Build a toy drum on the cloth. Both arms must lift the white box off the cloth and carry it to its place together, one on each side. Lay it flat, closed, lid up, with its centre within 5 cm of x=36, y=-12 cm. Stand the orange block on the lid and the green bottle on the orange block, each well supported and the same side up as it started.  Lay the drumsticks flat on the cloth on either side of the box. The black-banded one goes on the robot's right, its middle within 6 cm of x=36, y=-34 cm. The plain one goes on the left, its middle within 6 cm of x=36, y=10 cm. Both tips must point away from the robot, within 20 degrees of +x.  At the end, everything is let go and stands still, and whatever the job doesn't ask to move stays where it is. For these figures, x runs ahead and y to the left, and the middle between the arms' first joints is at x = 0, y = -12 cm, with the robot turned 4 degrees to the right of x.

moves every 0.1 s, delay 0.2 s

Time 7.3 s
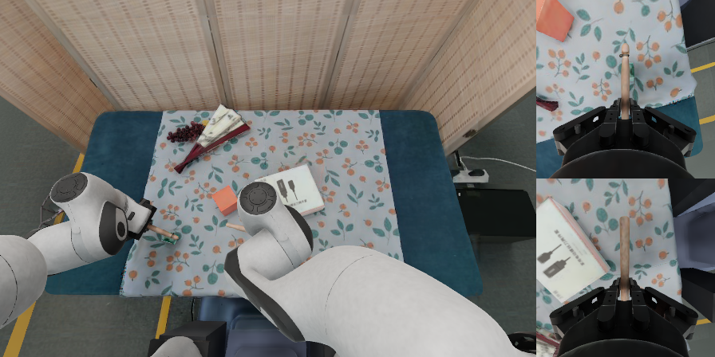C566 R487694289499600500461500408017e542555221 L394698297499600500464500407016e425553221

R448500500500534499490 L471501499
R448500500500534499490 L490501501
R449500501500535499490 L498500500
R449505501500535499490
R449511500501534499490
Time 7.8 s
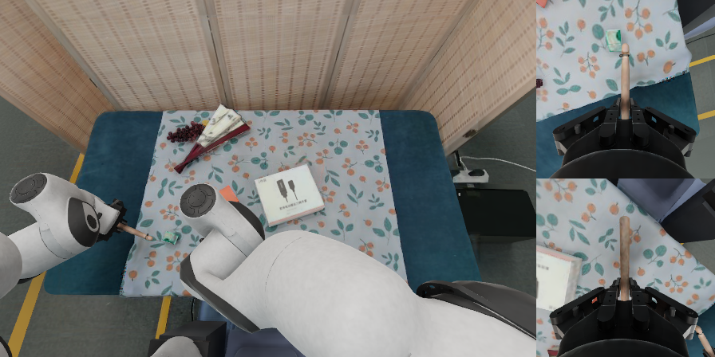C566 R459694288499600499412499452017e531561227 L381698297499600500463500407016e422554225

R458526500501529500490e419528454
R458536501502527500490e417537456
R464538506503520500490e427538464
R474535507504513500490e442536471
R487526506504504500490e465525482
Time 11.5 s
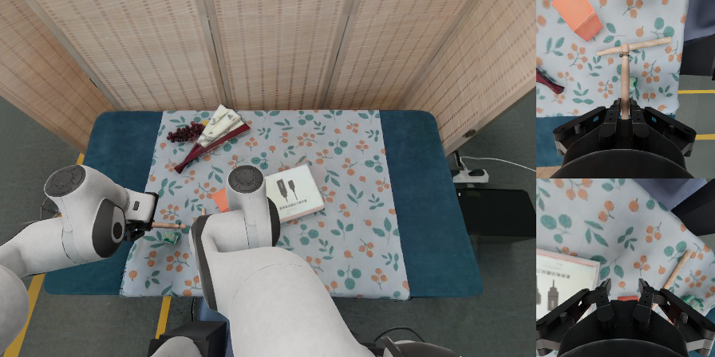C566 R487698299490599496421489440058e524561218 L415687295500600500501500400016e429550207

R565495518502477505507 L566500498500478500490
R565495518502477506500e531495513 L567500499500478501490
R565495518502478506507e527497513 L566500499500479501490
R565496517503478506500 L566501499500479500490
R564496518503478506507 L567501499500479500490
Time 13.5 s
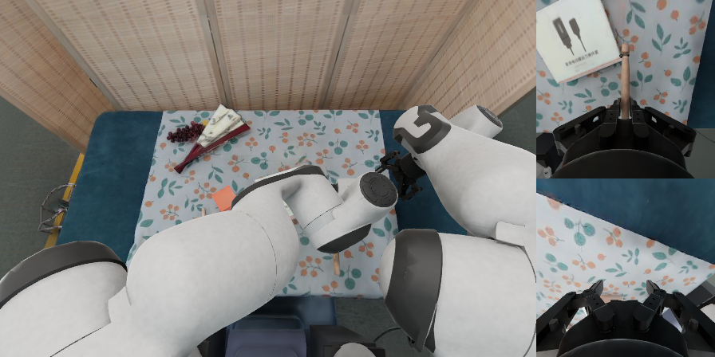C566 R589692327468594489531500405084e555568248 L550693290500600499600500501016e462566239

L500537504
L501530502
L503521501
L502518502
L501513502
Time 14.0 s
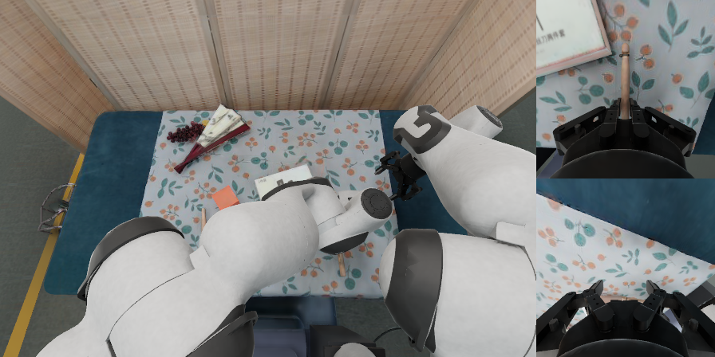C566 R589692327468594489531500405084e555568248 L553712291500600499600500504016e471577247

L501511501
L501508501
L501507501
L501505501501499500528
L501503501501499500528
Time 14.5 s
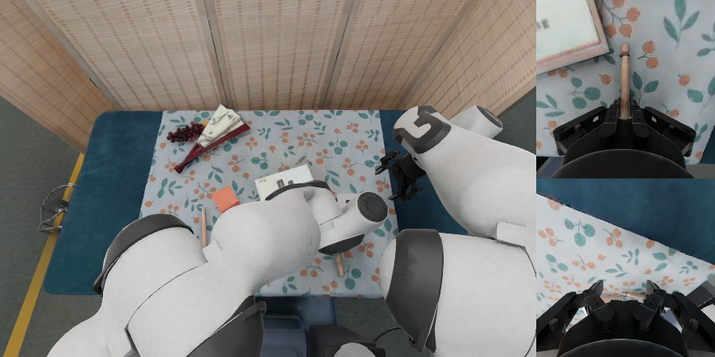C566 R589692327468594489531500405084e555568248 L553716291500600499600500504016e473579249

L501502501501500500528
L501502501500500500519
L501502501500500500510
L501502501
hold
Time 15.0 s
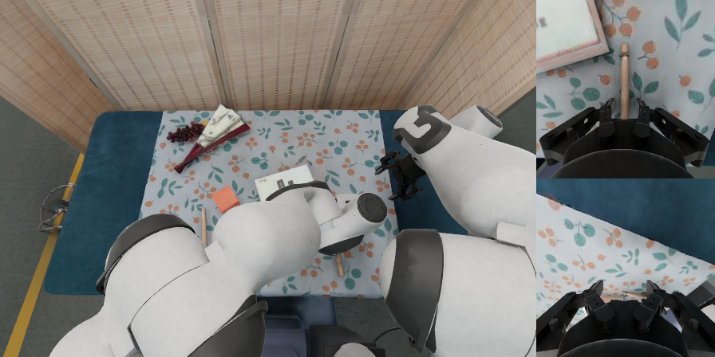C566 R589692327468594489531500405084e555568248 L553716291500600499600500504044e473580249

hold
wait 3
L500490500
L500479500
R490501503 L494458501500503500500
R481502505 L488446501500506500500
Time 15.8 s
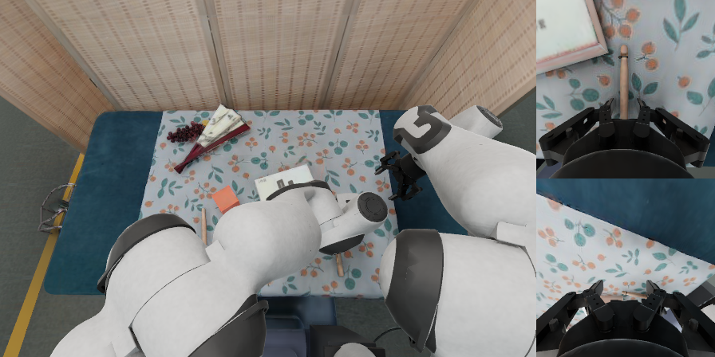C566 R589692327468594489531500405084e554568248 L554713292500600500600500504044e471577248

R461504510 L463457511501517498509
R448506514 L444475518501528496509
R437507517 L430496524501533494514
R435507518 L432500524503534493508
R441511516 L440499520504532494513
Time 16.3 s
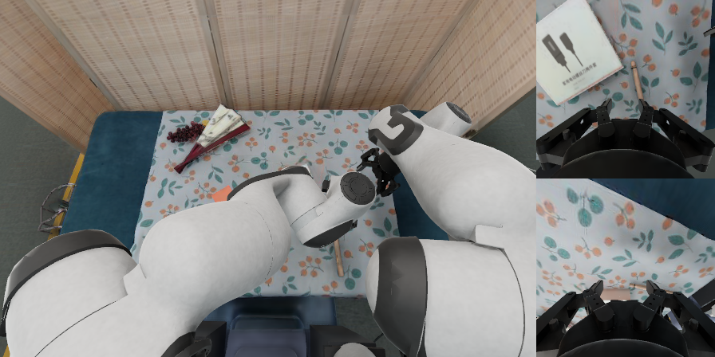C566 R567694332468594489531500405084e550568248 L533696300505600502594496467056e458565241

R469508510 L462499510503520496508
R473510510e495507507 L462499512503519497505
R486504506e501503504 L479499506502516498500
R486512505 L461499513503517497508
R499511501 L471500509503515498508
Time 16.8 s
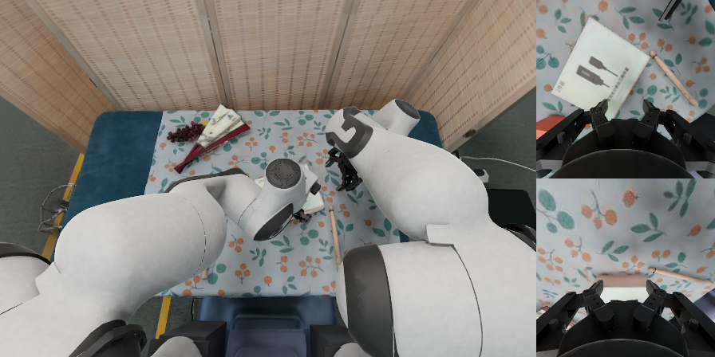C566 R547698338467594489531500405084e544570249 L511696309513599504572493431070e445561239

R500517501 L462499512504518497505
R497509503 L474499508503516498500
R498506502 L462501513504518497507
R500501502 L455505515506525497507
L466514511504516497507
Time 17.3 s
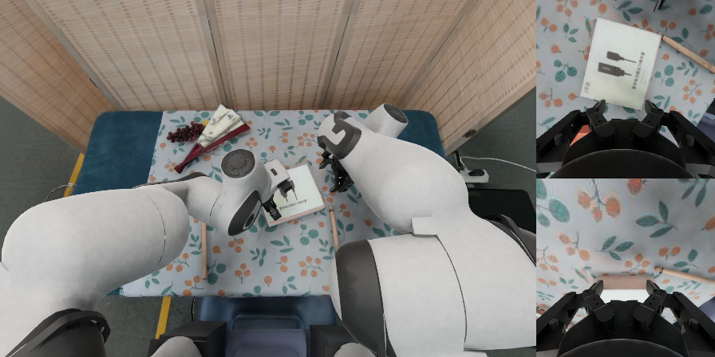C566 R546703337468594489531499405084e543572251 L494696315518598506545497411078e437560240

L484523504501505499500
L508515497
L504503500
L495496502
L497499499
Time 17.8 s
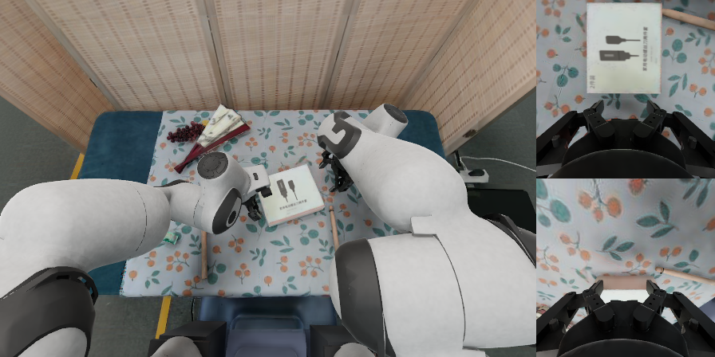C566 R546703338468594489531500405084e543572252 L486702318521597507531500405085e432562244

L500500498
hold
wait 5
R499508499 L501508500
R497515499 L502515501
R495524499 L503525502
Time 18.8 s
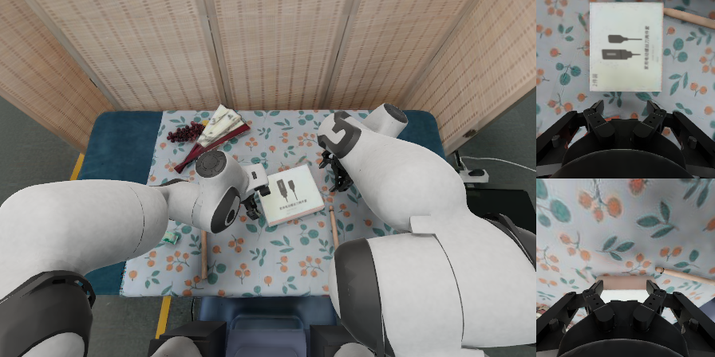C566 R546704338468594489531500405084e542573253 L485703318521598507531500405085e432563245

R494526500 L503527504
R496520500 L502522503
R498514500 L502515503
R498506501 L502508502
R498505501 L501506502
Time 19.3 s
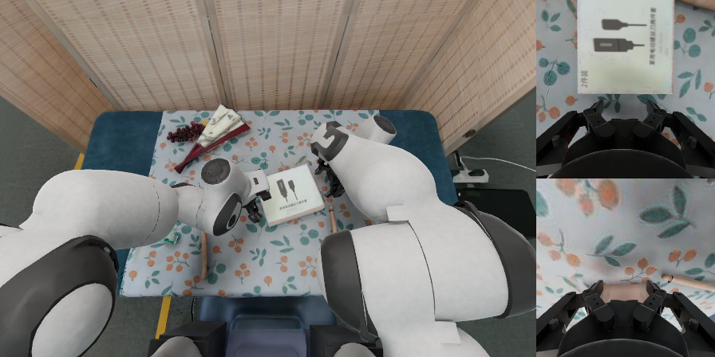C566 R544714337468594489531499405084e540578256 L486713318521598506531500405085e433568252

R495504499 L503505503
R491504498 L506504504
R489502497 L508503504
R490500497 L508502503
R492499496 L507502503
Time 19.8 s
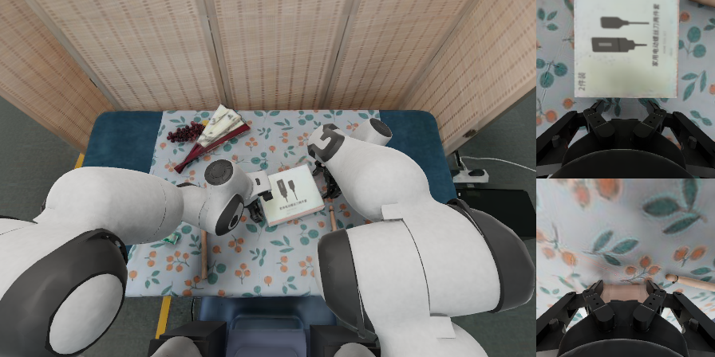C566 R541716336468594489531500405084e539579257 L488715319521598507531500405085e434569254

R491499496 L508502504
R492498497 L507501503
R493497497 L505500503
R494489497 L505492503
R494481497 L505484503
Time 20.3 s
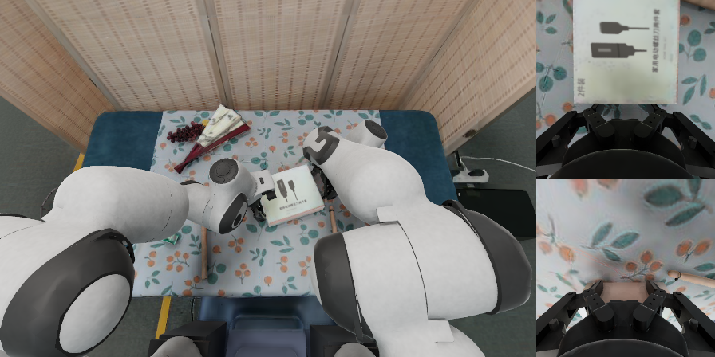C566 R540716336469594490531500405084e539577255 L489715319520598506531500405085e435569253

R494473497 L505474502
R494471496 L505471501
R494478495 L506477501
R494484496 L506484501
R494493496 L506493501
